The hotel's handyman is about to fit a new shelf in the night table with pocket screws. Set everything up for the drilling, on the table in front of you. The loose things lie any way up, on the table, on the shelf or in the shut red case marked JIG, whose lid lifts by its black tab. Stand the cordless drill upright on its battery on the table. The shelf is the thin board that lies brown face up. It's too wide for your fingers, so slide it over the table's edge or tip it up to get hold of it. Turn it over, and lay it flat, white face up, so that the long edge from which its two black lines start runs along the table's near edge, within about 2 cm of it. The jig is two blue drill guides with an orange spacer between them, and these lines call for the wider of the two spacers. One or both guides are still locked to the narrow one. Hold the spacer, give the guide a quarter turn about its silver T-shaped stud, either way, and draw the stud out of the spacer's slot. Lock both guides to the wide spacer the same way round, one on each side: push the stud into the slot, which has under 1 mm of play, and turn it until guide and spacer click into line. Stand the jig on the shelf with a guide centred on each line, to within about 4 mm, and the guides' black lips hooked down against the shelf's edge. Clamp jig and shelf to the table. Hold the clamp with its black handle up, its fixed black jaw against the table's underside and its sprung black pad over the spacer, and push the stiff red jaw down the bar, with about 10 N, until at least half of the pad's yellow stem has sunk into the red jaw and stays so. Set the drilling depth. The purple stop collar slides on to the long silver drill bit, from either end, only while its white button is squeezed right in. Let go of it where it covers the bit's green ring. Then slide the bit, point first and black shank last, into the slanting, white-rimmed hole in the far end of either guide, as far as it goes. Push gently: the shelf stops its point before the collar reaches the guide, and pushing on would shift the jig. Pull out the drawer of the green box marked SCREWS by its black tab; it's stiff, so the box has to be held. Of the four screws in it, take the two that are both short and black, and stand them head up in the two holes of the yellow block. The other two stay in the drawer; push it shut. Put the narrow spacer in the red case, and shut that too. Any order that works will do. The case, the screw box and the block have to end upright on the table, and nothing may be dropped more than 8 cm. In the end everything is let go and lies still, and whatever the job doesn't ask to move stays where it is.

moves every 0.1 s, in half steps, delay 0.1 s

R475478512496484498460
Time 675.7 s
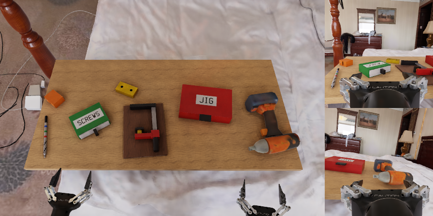C561 R578695299518512598598487483101e549668138 L429696307512511599599496489101e418665145

R450456525494468498460
R444440530494462496460e641486505
R444444530492462497461e654486518
R438454530492460495473
R440460530492462497486
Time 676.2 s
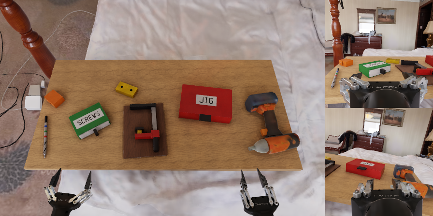C561 R563685306486521597598486517035e573667143 L429696307512511599599496489101e418665145

R442470532490464497500
R442472532490464495500
R442476532488464495500
R442480534488464495500
R444486534485466493500
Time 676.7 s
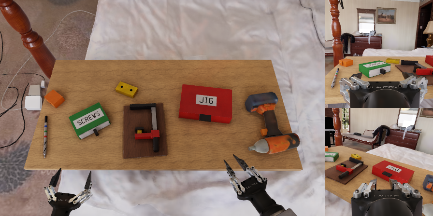C561 R547680314456533584586489550033e598670163 L429696307512511599599496489101e418665145

R442492534483466491500e615478633
R440494534485466489500e616452645
R442502534485466487500
R442506534483468487500
R442508536483470485500e555442657
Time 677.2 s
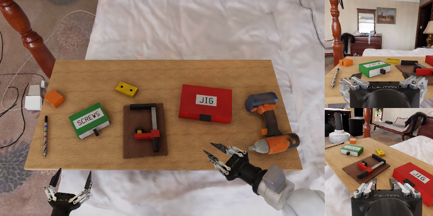C561 R530680322437549560566493575033e621662199 L429696307512511599599496489101e418665145

R442508536485470483500e551408661
R448514536485470479500
R448520536486468477500
R444522538486468475500e493394659
R443524540488468475500e473396658
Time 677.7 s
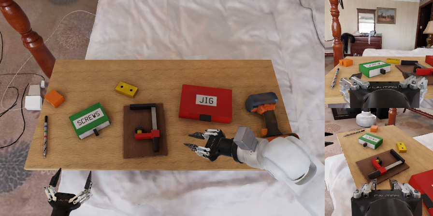C561 R514684329433566534542496591033e626644236 L429696307512511599599496489101e418665145

R443528540490466473500e452406650
R449530540492470474500
R450534537492472476500
R470524524495484486500
R474526524497486486500e454456559
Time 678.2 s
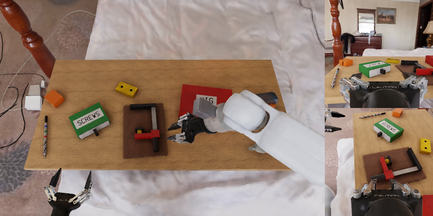C561 R500691336441580512516497599033e614629267 L429696307512511599599496489101e418665145

R469538520497480484500e442448566
R465534520497480484500
R479530519497486488500
R481524517499488492500
R487522513499490492500e462470529
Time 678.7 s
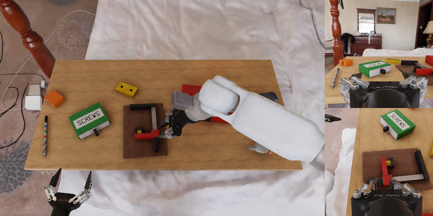C561 R493699340449586502501499600033e602622280 L429696307512511599599496489101e418665145

R489518509500492494500e466464524
R493514511500494494500
R492512507500496494500
R490512507500496496500
R492512505498494496500
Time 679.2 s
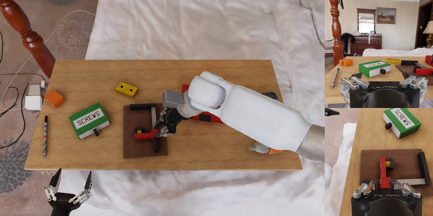C561 R489702341453588498495499600033e595617285 L429696307512511599599496489101e418665145

R494512506500494496500e473472514
R496508504e481468509
R502504504
hold
hold
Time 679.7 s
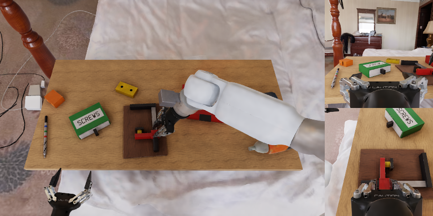C561 R489704342454589497492500600033e591614287 L429696307512511599599496489101e417665146

hold
R488514499
R476526498
R470534494 Le466486506
R472534496498498500500 Le458484507
R482526497e479498511 L506502498
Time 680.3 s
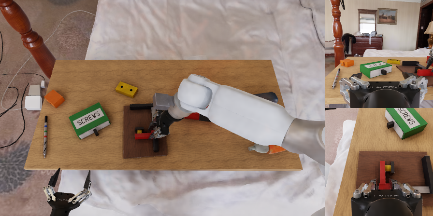C561 R483709342454589497492500600033e588616289 L429695307512511599599496489101e415664146

R492520499e484490507
R500510502500500500468
R500502502500500500468 Le478492505
R500500500500500500480 Le478492505
R500502498500500500488
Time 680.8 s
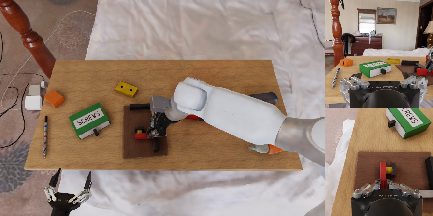C561 R482712342454589496491500600014e586616290 L429696307512511599599496489101e412662146

R500502498500500500488
R500500498500500500488
R504470498
R508442499500502500490
R508436505
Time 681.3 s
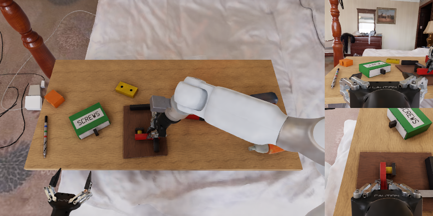C561 R483707341454589496492500600014e588613289 L429696307511511599599496489101e411662147

R530454504502508500490
R556468500500514500490e546466469 Le484494505
R566472502500516502490e552464462 Le482494505
R568476501502516500490
R570480497500518500490
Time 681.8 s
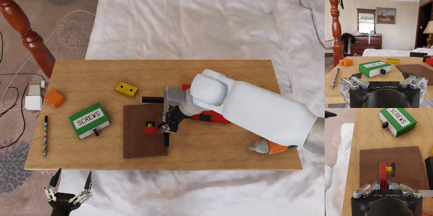C561 R496699342454589502504500600014e597606282 L429696307512511599599496489101e409661147

R570482497500520500490
R570484499502522500490
R570484497500524500490e545472451
R566486498500524500490e537466453
R570488501502526498490
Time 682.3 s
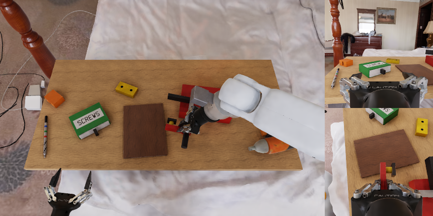C561 R514695342455589511524500597014e610603270 L429696307511511599599496489101e409661147

R572492497500528500490
R554494494500522502490
R554494496500524500490e527482458
R562494496500532500490e527476452
R548496499502522498490
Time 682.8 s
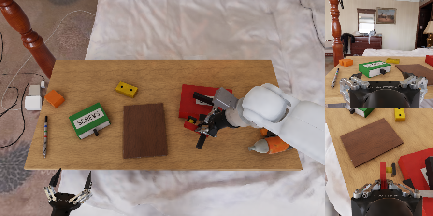C561 R531694342460589522549500587014e618600259 L429696307511511599599496489101e409661147

R542502495500520500490
R550502499500530500490
R562506498500538498490e513472461
R554508494502536498490
R544512495502534500490
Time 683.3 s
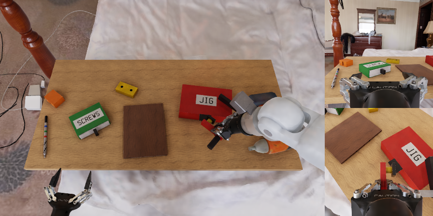C561 R544695341468589533571499570014e622596251 L429696307511511599599496489101e409661147

R536516494500534502490e507492482
R526522494500534500490e498484496
R518524497500536498490
R494536494500534500490
R480548493500532500490
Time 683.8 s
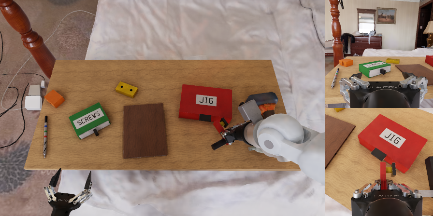C561 R551702341481589542591500542014e622596250 L429696307511511599599496489101e409661147

R482560493500518500490e471500548
R488566497e477506542
R502548498
R504524500
R500504504500502500518
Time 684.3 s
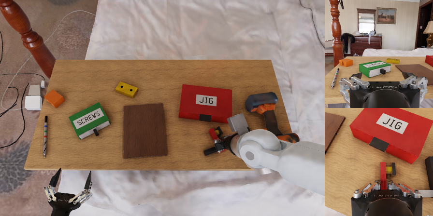C561 R549714339484589543594500534014e618597258 L429696307511511599599496489101e409661147

R500500502500502500518
R500500502500500500514
hold
hold
hold
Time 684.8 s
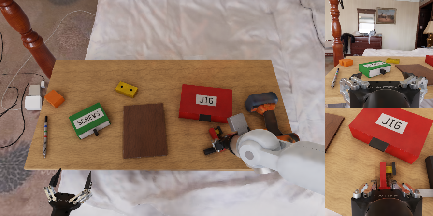C561 R549714340484589543594500534030e619597257 L429696307511511599599496489101e408662148

hold
R504478494 L517488521496504502460
R509456485 L537474542494508504460
R509444481 L548456551496510504460
R503462486 L532468534498506502460
R509468513498502500540 L532470534498506502461
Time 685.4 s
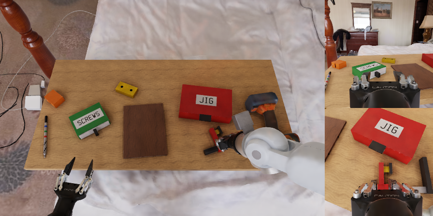C561 R550706337485589544594500534030e620594253 L436691315516515598599498484048e404668155

R518464535494502500540e480460507 L543474541492508503474
R526452554496504500540e473452512 L551460549494512504489
R525468538498504498538 L534468534498508502500
R530478536496504498526 L536476532496508502500
R539480537490504499513e473466514 L551484537492510505500
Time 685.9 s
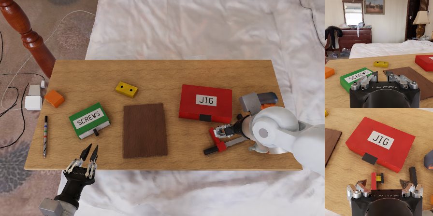C561 R555698345485591538595502532096e617587254 L445687324522524594597499477022e398678169

R548472553492506499500e465458518 L559470544494512506500
R539480537496506498500 L540480529496508502500e467524576
R546492527496508498500 L542480529496508502500e461516583
R556498522492508499500e478476507 L556490532490512507500
R568496529494510498500e473470512 L563482540492514507500
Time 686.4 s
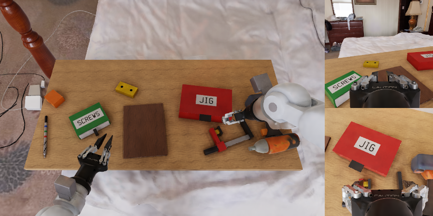C561 R565695353487593533596504528098e612582256 L458683332529532590595501469022e391685191

R551494521496506498500 L542486529496508504500e478510586
R553502508496506498500 L542490527494508504500e433468609
R562508502496508498500e490486499 L556498528490514507500
R574512501496512498500e488482499 L563494536491514509500
R552506502498508496500 L542498525494508506500e461454605
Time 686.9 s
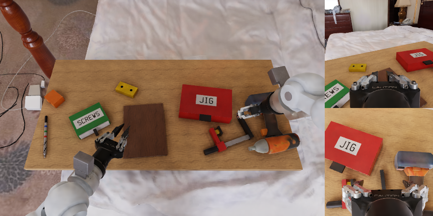C561 R580695356490595530598504521098e609577257 L472681339537541584591500459022e382683220

R546512493500506498500 L542498523495510508500e474454596
R553520482500506498500e497488492 L558506524488514507500
R564528474500508498500e495484490 L564498534491514509500
R543518479498506498500 L542500523494508506500e496456582
R532524474 L541504519494508506500
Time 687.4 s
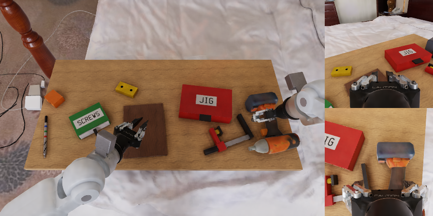C561 R593700353494595530599502516098e608575256 L485681345542549576587502451022e379672247

R536534466500504500500e497490492 L555512520490512507500
R543544455500506498500e496488494 L568508525490514507500e521448597
R528530466 L543506519492510505500e511450569
R509512485 L545508517494508504500
R502502496e479482511 L559516516492510507500
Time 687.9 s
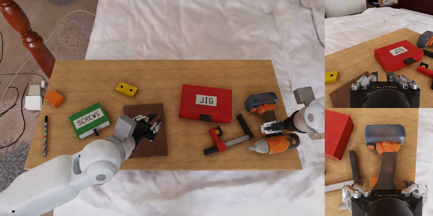C561 R599706346495595530599501513098e608574255 L498685349546557568582501443022e382662265

Re471478514 L573518515490514505500e539458576
R504500496 L543510515494508504500e520456553
L541514513502504500500
L559522508506504496500
Re481488509 L570532501504504496500
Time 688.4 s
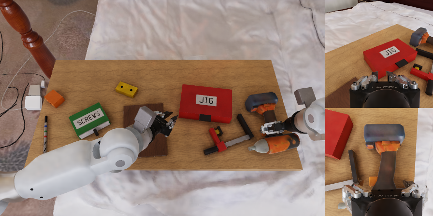C561 R600706346495595530599501513098e605571256 L513689352551559563578501437022e390658276

Re479486511 L548522501e524484530
L544526497506500494500e520482527
L548530501514498493500
L559548486510500493500
L543534487506500494500
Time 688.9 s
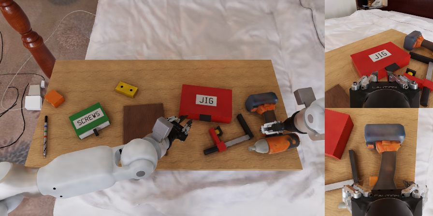C561 R600706346495595530599501513098e603570257 L526697351554551567578500437022e397660281

L532526492506500496500
L530524494506498496500e522514505
L529528488504500496500e522514505
Re488494507 L523520490
Re488494507 L518516495504500498500
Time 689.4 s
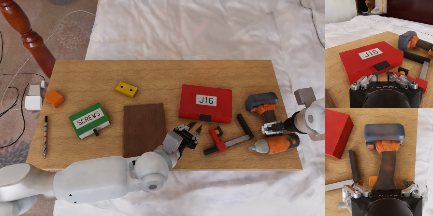C561 R599706346495595531599501513098e602570258 L533703349555546569578500438022e403666281

L518510497
L514514495
L514508497504500498500
L514508497
L514514493
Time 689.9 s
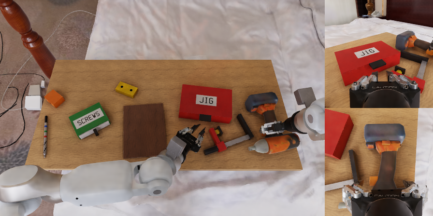C561 R600706346495595530599501513098e601569258 L536706348556543571579500438022e405668281

L510504497502500498500
L506500500
hold
hold
hold
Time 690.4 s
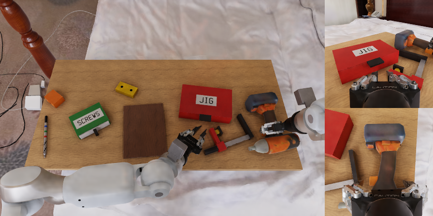C561 R600706346495595530599501513098e601570260 L537706347556542571579500438022e406669281

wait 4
R497514510
R495528520
R496536524
R498534526500498500500
R497526518
R501516512
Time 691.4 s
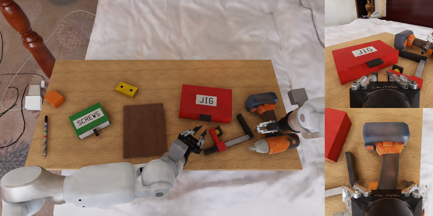C561 R599714350495595530599501514098e600574265 L537706347556542571579500438022e406669281

R500508506500498500460
R500502504500498500460
R500498504502500500460
R500498504502500500460
R500498504502500498461
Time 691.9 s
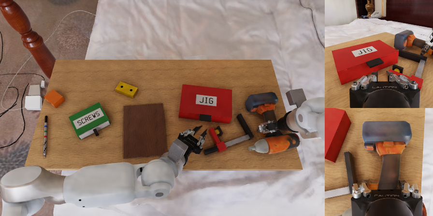C561 R599715350494595530599502514068e600576266 L537706347556542571579500438022e406669281

R500500504500500500461
hold
R500494504 L501502520
R500490502 L505504542
R500476502 L504502556
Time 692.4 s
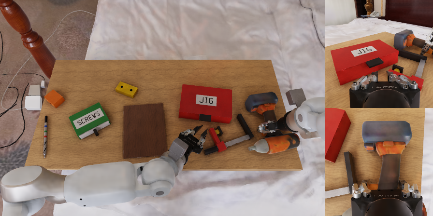C561 R599715350494595530599501514068e600575265 L538707351557542571578500438022e407669282

R500460504 L506500556
R499436512 L503464538
R499416518506500500490 L498420526
R499406522508500499490 L502396526e503484512
R497404522506502502490 L504402528e507482514
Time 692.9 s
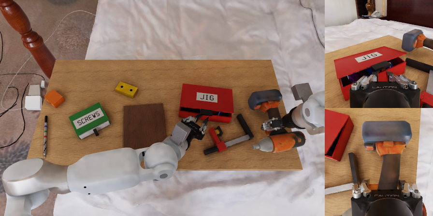C561 R599703349495596528599502514068e599570261 L539696359556543571578501438022e410665286

R497412542509512507490 L505412540
R496420564513522513490e482478493 L507412550
R499430574515524515490e482486503 L508426556
R499436570513524513490 L506440558
R502450554511518509490 L503458548e512456525
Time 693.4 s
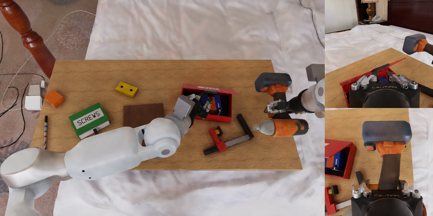C561 R598689358490593534599512496068e597565259 L541678370557543571578500438022e413658291

R498454552511518511490 L504466554e512452527
R492450557511522515490 L504468564
R496452554511516511490 L502474556
R498452554513516511490e520512493 L502482558
R494452555511522517490e527518490 L507486568e525462520
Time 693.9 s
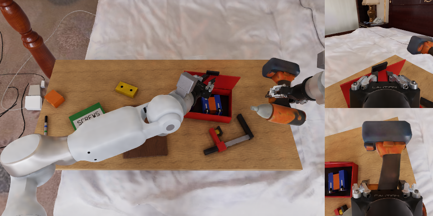C561 R598684367488591540596521481068e599568259 L543672383557542571578500437022e417649296

R491456547511518515490 L502488560e521460519
R493454551513518515490 L498494556
R492452557513524521490e598590465 L502502558
R488448561514526525490e610624463 L475500522498502504479
R482444559514522527490 L447496480497506508479
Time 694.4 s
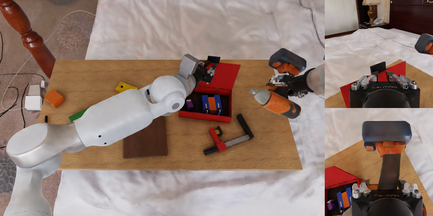C561 R598680375485587547586535463068e612581255 L543671395557543570578500437012e420642299

R481448547513514521490 L452494473498506506489e443466490
R483452543513514519490 L455508483497512508500e449458491
R489456543511518519490 L447528484493520515500
R489454541511518521490e520580501 L434530498493516515500
R489452541512518523490e514576503 L436530498495516512500
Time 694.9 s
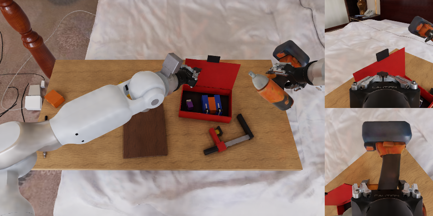C561 R596676382481582554573548452068e623604253 L530674390561552560568503427000e408634296

R489454541512518523490 L433534494493518515500e461448487
R490456537509516521490 L434532496493514515500e467444490
R490456535509516521490 L436526500495514514500
R489452539512516523490 L435534494493520515500
R484454535509514521490 L434532498493516515500
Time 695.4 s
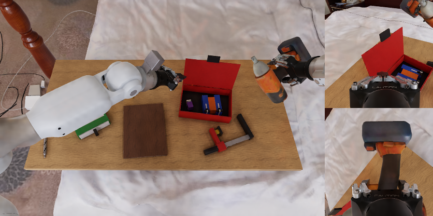C561 R596673389477577560557560444068e624619255 L517683386564563544552506415000e401624294

R484454533510514523490 L432530501493514515500e489458493
R486454535510516525490 L435532494493518515500e494456496
R488454533509514521490 L434530500495514514500
R488454533509512521490 L434532500493514515500
R486454533512514525490 L434532496493518515500
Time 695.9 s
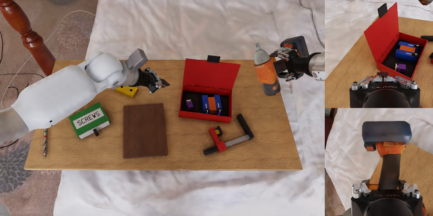C561 R595671394474572564538569438068e622630257 L502691383562574528537505407000e400617293

R488454531512514523490 L440528500495516512500
R488456529509512521490 L444528498495516512500
R486452531510512525490 L439532494493518515500
R488452531510512523490 L442528498493516515500
R492456529510512523490 L440528498495516514500
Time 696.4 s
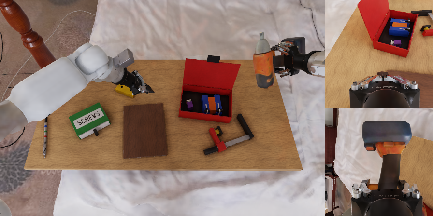C561 R593670399470566569517575436068e618638260 L487700381556582513520502402000e402615294

R490454529510512525490e481536513 L438530496493518515500
R490454527510512523490 L442530496493516513500
R490454529510514527490 L470516504498506506500
R490452533510516531490 L490506503
R488450535510516533490
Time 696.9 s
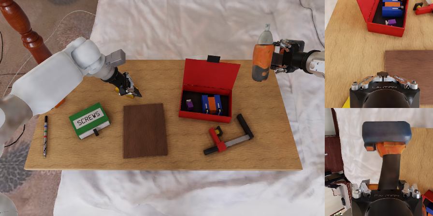C561 R592669403468560573495576435068e614646262 L477704380550587504509500400000e406614296

R488450535510514535490
R490452533510514535490e463540519
R492454529508516536490
R492456527509514538490
R492454529510514535490e461534519
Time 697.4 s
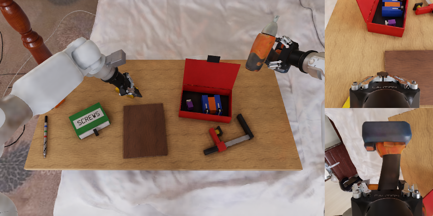C561 R590669410463549579462569439068e605657266 L477705380550587504509500400000e406614296

R494454528510514535490
R494454524511512537490
R496456524509512538490e455528521
R498456524509512538490e451526523
R493458520509510538490
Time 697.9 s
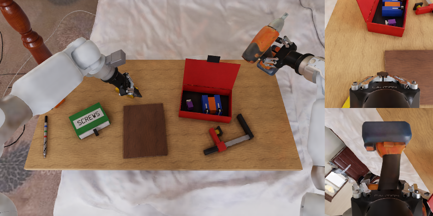C561 R588669415460537584435553445068e595665269 L477705380550587504509500400000e406614296

R497462518508510536490
R499464516508508536490e453518519
R497464514507508538490e447518522
R497468510507508540490
R498472506508506536490
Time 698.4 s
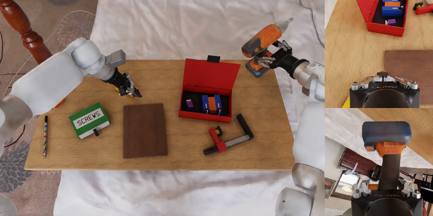C561 R586671417457526586418529450068e584671272 L477705380550587504509500400000e406614296

R500476504508506534490e455514513
R500474504506506530490e451510517
R500466504508504526490
R504458504509502513490
R506460504509502511490e471496516
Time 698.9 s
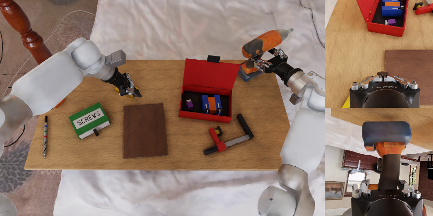C561 R585676417456518588412509454068e575675274 L477705380550587504509500400000e406614296

R502462504509502517490e461496521
R500460504509504521490
R502458504509504517490
R506456504511502511490
R508454503510502503490e487490513
